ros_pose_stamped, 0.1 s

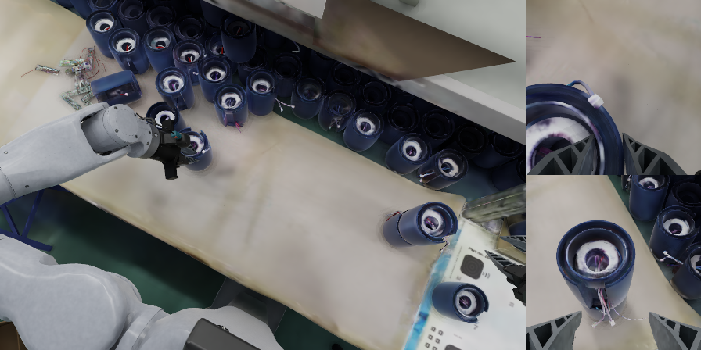R 390 -355 305, 26 56 -79, 91 -42 0, 40. L 317 299 119, 28 -41 -87, -82 -57 0, 17. Camera 153 19 1008, 22 11 -97, 45 -89 0
right_pose: {position: {x: 0.3898, y: -0.3548, z: 0.3054}, orientation: {x: -0.797, y: -0.509, z: -0.273, w: 0.175}}
right_gripper: {position: 0.0401}
left_pose: {position: {x: 0.3173, y: 0.2992, z: 0.1193}, orientation: {x: 0.857, y: -0.447, z: 0.227, w: 0.121}}
left_gripper: {position: 0.0168}

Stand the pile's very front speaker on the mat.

right_pose: {position: {x: 0.3898, y: -0.3547, z: 0.3054}, orientation: {x: -0.798, y: -0.508, z: -0.274, w: 0.175}}
right_gripper: {position: 0.0404}
left_pose: {position: {x: 0.3191, y: 0.2939, z: 0.1330}, orientation: {x: 0.855, y: -0.449, z: 0.233, w: 0.118}}
left_gripper: {position: 0.0000}
